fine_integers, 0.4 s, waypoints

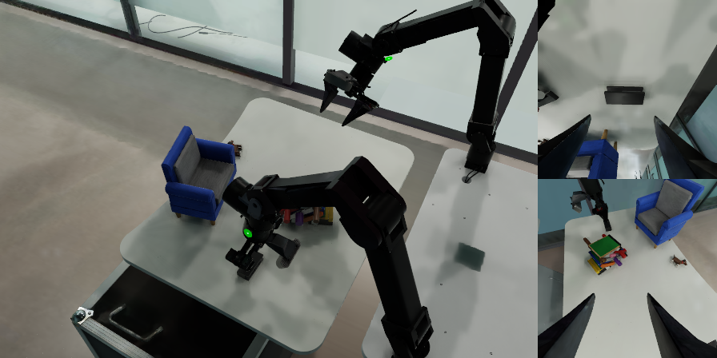R 373 -169 189, 25 73 -64, 95 -32 0, 74. L 398 230 69, 17 0 -99, 2 100 0, 89. Camera 58 757 1024, 32 -58 -75, -88 -48 0
37264,-16916,18923,-20101,-14395,-9368,7398,39770,23014,6935,256,29699,-8,8864

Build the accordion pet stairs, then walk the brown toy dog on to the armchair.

37291,-16940,18934,-20100,-14393,-9366,7372,40706,23142,1701,507,29567,-87,8938
